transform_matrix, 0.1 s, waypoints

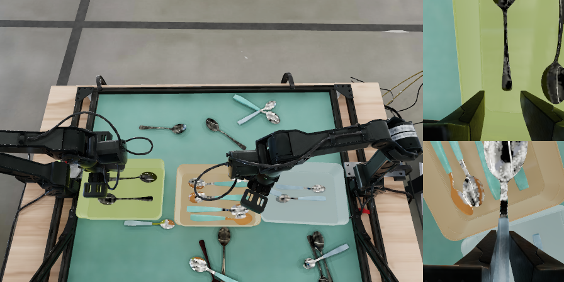R -31 -126 154, -2 11 -99, 91 -41 -6, 10. L 36 319 101, 12 -2 -99, -99 0 -12, 30. Camera -290 -16 1016, 42 2 -91, 0 -100 -2
right matrix: 0.417 0.909 -0.016 -0.031 0.904 -0.413 0.109 -0.126 0.092 -0.060 -0.994 0.154; gripper: 0.010
left matrix: -0.003 -0.992 0.125 0.036 -1.000 0.001 -0.016 0.319 0.015 -0.125 -0.992 0.101; gripper: 0.030

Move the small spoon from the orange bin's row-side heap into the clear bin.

right matrix: 0.292 0.955 -0.049 -0.060 0.952 -0.285 0.113 -0.188 0.094 -0.079 -0.992 0.155; gripper: 0.000
left matrix: -0.002 -0.992 0.126 0.035 -1.000 0.001 -0.006 0.319 0.006 -0.126 -0.992 0.102
